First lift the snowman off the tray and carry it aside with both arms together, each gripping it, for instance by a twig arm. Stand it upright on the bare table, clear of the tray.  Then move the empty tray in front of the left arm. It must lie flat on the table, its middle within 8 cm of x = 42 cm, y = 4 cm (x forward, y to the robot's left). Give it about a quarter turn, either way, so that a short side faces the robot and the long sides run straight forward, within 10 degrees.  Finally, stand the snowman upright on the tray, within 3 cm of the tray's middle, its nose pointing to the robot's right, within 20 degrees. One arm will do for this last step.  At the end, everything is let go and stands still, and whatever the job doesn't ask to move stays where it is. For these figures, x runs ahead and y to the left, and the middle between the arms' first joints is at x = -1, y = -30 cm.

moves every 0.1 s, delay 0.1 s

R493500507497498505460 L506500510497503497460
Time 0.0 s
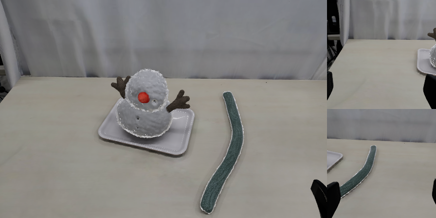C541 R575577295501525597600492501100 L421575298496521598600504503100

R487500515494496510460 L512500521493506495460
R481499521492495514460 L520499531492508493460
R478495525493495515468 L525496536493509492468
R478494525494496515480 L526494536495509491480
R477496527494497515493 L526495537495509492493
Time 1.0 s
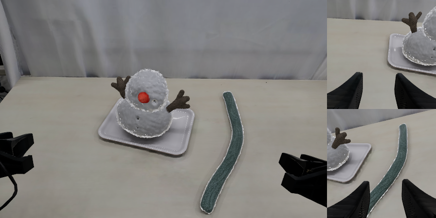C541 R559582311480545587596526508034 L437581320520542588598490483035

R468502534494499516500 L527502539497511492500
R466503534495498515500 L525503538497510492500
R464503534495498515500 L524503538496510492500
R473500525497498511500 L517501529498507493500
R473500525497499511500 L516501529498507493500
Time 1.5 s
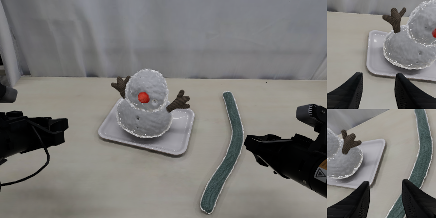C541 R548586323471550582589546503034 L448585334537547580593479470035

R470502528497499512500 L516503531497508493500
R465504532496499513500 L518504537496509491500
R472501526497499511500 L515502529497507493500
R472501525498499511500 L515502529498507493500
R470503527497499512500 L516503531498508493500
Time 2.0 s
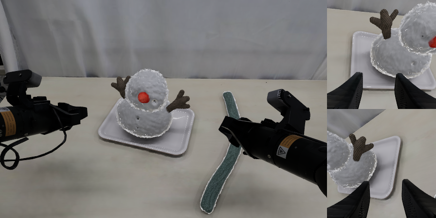C541 R537588335464550579580560499034 L455588347550547573587469461035

R465505531497500513500 L518504536497509492500
R471503525498500511500 L515502528497507493500
R472503524498500511500 L515503527497507493500
R473504524497500511500 L514504526498507494500
R473504524497500511500 L514504526498507494500
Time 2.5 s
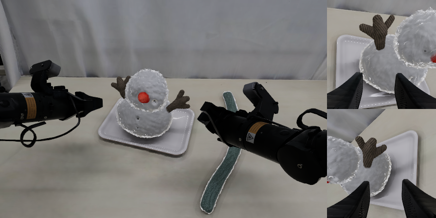C541 R527592345458548577570571494034 L462591359561546564579459454035

R475503520498499510500 L513503522498506495500
R479502516499499508500 L510502518498505496500
R485500511500499505500 L507500512499503497500
R487499509500499504500 L506500510499503497500
R488500508500498504500 L506500509499502498500
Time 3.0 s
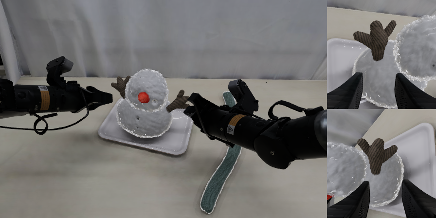C541 R520594351454547575563577490034 L466593365567545559574454451035

R488500508500498504500 L506500509500502498500
R489500507500499504500 L505500508500502498500
R489500508500499503500 L505500508500502498500
R489500508501499503500 L505500508499502498500
R490500507501499503500 L505499508499502498500
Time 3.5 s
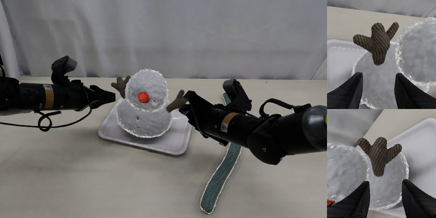C541 R518595354452546575559580489034 L467594367569544557572453450035

R492499505501499503500 L504498506
R494498503 L503498504
R495497503 L502498503
R495497502 L502497502
R495497502 L502497502
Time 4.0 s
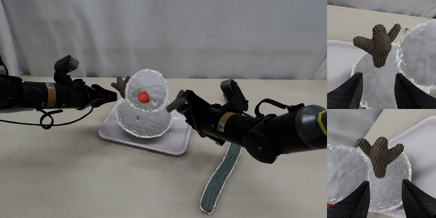C541 R516596354451545575558581488034 L468595368570544556571451449035

R495497502 L502497502
R495497502 L502497502
R496497502 L502497502
R496497502 L502497502
R496497502 L502497502
R497498501 L501498502
R497499501
R497499501
R497499501
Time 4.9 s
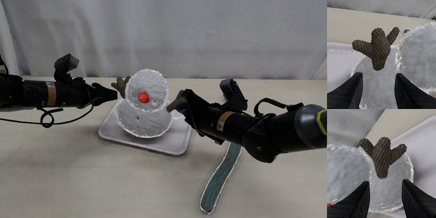C541 R516595355451545575557581489034 L468594369570544556571451449035

R497499501
R498499501
R498498501
R498498501
R498498501
R498498501
R498498501
R498498501
R498499501
R498499501
R498499501
R493501508500498500500 L506503505500499501500
R488504515499497501500 L513506510499498501500
R485507519499497501500 L516509514499498502500
R487510517498498500500 L514510516499497501500
R492510512 L507508513499496501500
R494509510 L505507511499496501500
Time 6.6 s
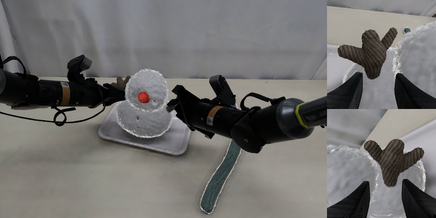C541 R510597361447544573556582491034 L475597372570545555571452449035

R494508509 L504506511499497501500
R495508509 L504505510
R495507507 L503505509
R497505505 L501504507
R497505505 L501504507
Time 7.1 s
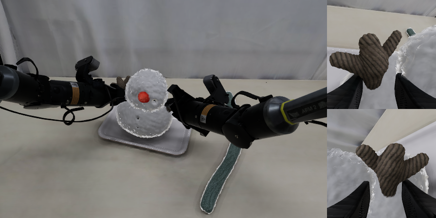C541 R508599364447544572557582491034 L478599375570546555572452449035

R497505506 L501504508
R496506506 L502504508
R497505504 L501503506
R499503502499500499466 L499502505500497500466
R500502501499500499466 L498501504500497500466
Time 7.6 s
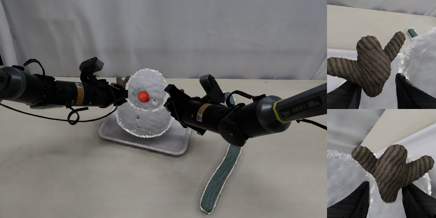C541 R508602366448546572557581489021 L478600377569546556572451451021

R498498501501500500479 L499502501500499501480
R498498500501499499481 L501500500501500501484
R498498500501499499482 L501500500501500501485
R498498500501499499483 L501500500501500501485
R499498500501499499483
R498498500
R498498500
R499498500
R499498500
R498498500
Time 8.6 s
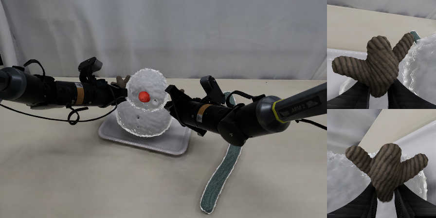C541 R508602366448546572556582489017 L478601377569546557572451452016

R498499500
R498498500
R498498500
R498498500
R498498500
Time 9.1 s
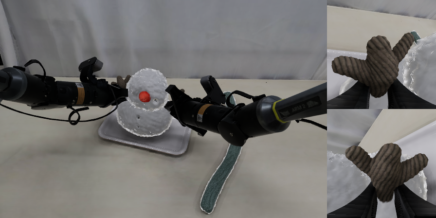C541 R508602367448546572556582489017 L478601377568546557573452451016

R498499499
R498499499
R498499500
R498498500
R498498500
R498499500
R498499499
R498499499
R498498499
R498499499
R498499500
R498499500
R498498499
R498498499
R498499499
R498486497501498499490 L499487497500499500490
R497474496501496499490 L498475493500497500490
R496471487501492499490 L496472481500493500490
R496473479502489499490 L495475470501490499490
R497480475502488499490 L496481466501489499490
R497488472501487498490 L497490462500489499490
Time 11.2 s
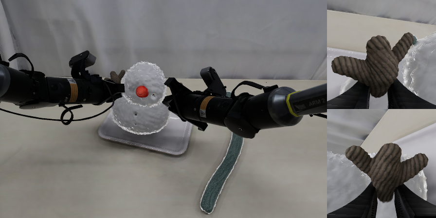C541 R506594361441546566557582494017 L475593369562546564578452459015

R496493471502487499490 L497495460500488499490
R496495469502486499490 L496497458501488499490
R498496477502490499490 L499498470501491500490
R497495478502490499490 L499497471502491499490
R496495475503488499490 L498496468502490499490
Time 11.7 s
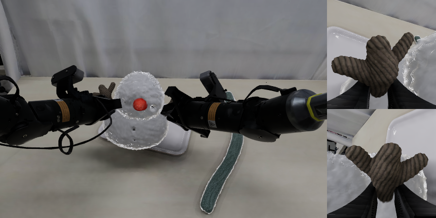C541 R504593351431546556557582502017 L472592354550547572584452473015

R495495471502487500490 L496498460502488500490
R497495478502490500490 L498497471502491500490
R496494478503489500490 L499497471502491500490
R495494476503489500490 L498496469502490500490
R494494471503487500490 L497497461502489500490
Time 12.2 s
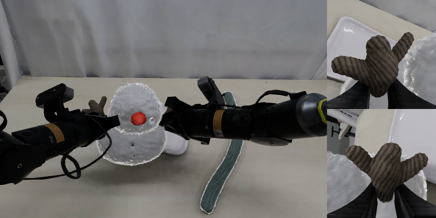C541 R501593341423546545556582511017 L470592339538547579587452487015

R495495477503490500490 L497497472502491500490
R495497477503490501490 L497500472502491500490
R495500477502489501490 L497502470502491500490
R494501475502489501490 L497504468502490501490
R495499482502492501490 L497502479502493501490
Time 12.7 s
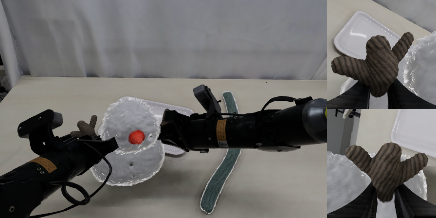C541 R499594332418546534554582519017 L468593326528547584588452497015

R496504488502494501490 L498507487502495501490
R497509491502496501490 L499511492502497501490
R498512492501496501490 L499514494502497501490
R498513492501497501490 L499514495
R498510493 L499511497
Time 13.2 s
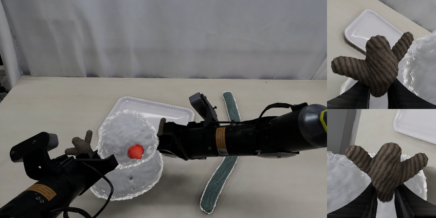C541 R498598328416546529553582524017 L468597320522546586588452503015

R499508495 L500510499
R499508496 L500509500
R499509497 L500510501
R500509497 L500510502
R500507497 L500508502
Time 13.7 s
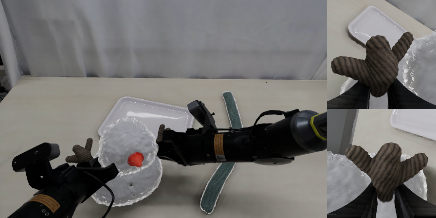C541 R498601328416546528552582525017 L468601319521545587588453503015

R500504497 L500505502
R500502497 L500503502
R500500497 L500502502
R500500497 L500501502
R500500497 L500501502
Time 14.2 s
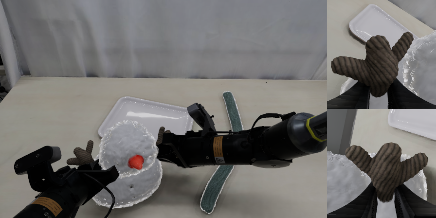C541 R498603328416546528552582525017 L468602319521545587588453503015

R500500497 L500501502
R500500497 L500501502
R500500497 L500501502
R500500497 L500501502
R500500497 L500501502
R499500497 L499501502
R499500497 L499501502
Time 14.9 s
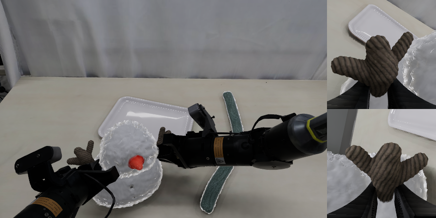C541 R498603328416545529552582525017 L468602319522545587588453502015

R499500497 L499501502
R499500498 L499501501
R499500498 L499501501
R499500498
R499500498
R499500498
R499500498
R499500498
R499500498
R499500498
R499500498
R499499498
R499500498
R499500498499499501518 L500501500500499500520
R499499498499499501518 L500501500500499500520
R499499499499499501514 L500500500500499500515
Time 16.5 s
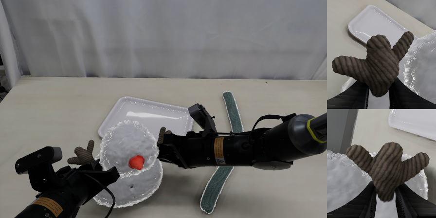C541 R497601327414543528550583526032 L467602320520544587589455502032

R501503500 L502500500
R502504501 L502500499499499497500
R502504502 L502499499499499497500
R502504503 L502499499499499497500
R513499499 L500494489499499497500
R523494496 L497488478499499497500
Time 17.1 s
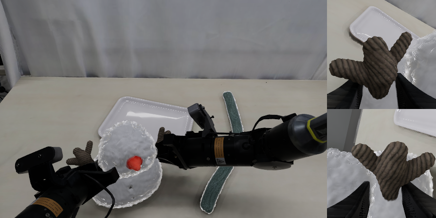C541 R497601326414543527549583527033 L467602320520544587590456501033

R533491498501505496500 L484484476497497497493
R539489504505509494500 L468484481496493497493
R535491509505511494500 L466488488496493497500
R534495512507512493500 L462490492496493497500
R533498514508513491500 L460491494495493496500
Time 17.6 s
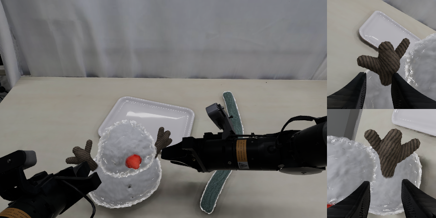C541 R507597322416544531553579530033 L459595313518546587590456504027

R535498515509515490500 L455492494494492496500
R529498515506513492500 L468496495495494497500
R535497515507515491500 L474493498493499498500
R542496516509517489500 L476487503491504499500
R546496515510518488500 L491485516489509499500
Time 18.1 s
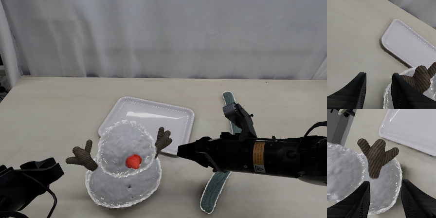C541 R517595324425548546564570532033 L443592313512553584590458513027

R546496515510518488500 L510484528489513498500
R542497514508517489500 L520485533491514498500
R540496513507516489500 L518492537490513498500
R540496512507516490500 L514498539489511496500
R541496511507516490500 L512500542489510495500
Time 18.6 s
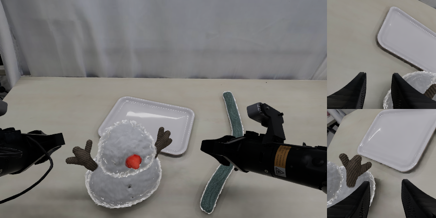C541 R529593326440550563578555530033 L446590325523567570593464503027

R533498509504513493500 L510496531494507494500
R533497509504513493500 L508499531494506493500
R536495509504513492500 L505503534492506493500
R540494509505515491500 L504506540490507493500
R533497507503512493500 L505502529493506494500
